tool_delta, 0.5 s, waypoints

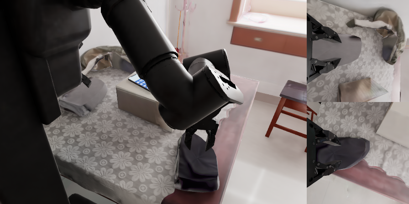R 170 661 628, 0 100 1, 99 0 -12, 53. L -337 644 1037, 26 85 45, 87 0 -49, 52. Camera 749, 1 59 81, 100 -1 0

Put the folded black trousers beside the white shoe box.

R499500506500499500499 L500499501500500500500
